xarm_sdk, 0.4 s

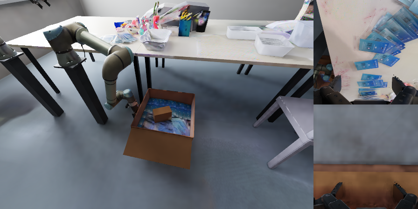R 10 -775 -550, -1 -23 -97, 100 -5 0, 87. L 416 93 274, 3 -57 -82, 100 6 0, 88. Camera -739 -1131 450, 68 15 -72, 20 -98 -2
right.set_servo_cartesian([10.0, -775.4, -549.5, -179.8, 13.5, 87.3])
right.set_gripper_position(848)
left.set_servo_cartesian([416.0, 93.5, 274.3, -179.8, 35.1, 93.5])
left.set_gripper_position(849)

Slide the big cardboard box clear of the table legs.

right.set_servo_cartesian([8.4, -791.0, -541.1, -179.6, 14.5, 87.4])
right.set_gripper_position(850)
left.set_servo_cartesian([415.8, 93.6, 274.1, -179.8, 35.2, 93.5])
left.set_gripper_position(847)
